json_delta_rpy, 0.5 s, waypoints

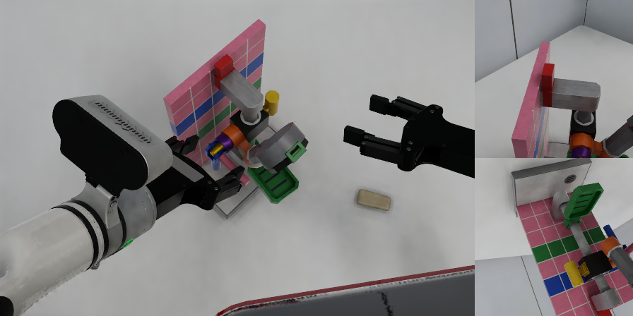R 331 -128 270, 59 74 -31, -65 67 36, 58. L 326 49 233, 48 -57 -67, -72 -69 7, 58. Camera 100 55 831, 35 -6 -93, -16 -99 0

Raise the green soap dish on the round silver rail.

{"right": {"position": {"x": 10.2, "y": 18.6, "z": -51.1}, "rotation": {"roll": 14.0, "pitch": 27.6, "yaw": -8.6}, "grip": 0.94}, "left": {"position": {"x": -0.1, "y": 0.1, "z": 0.0}, "grip": 0.95}}
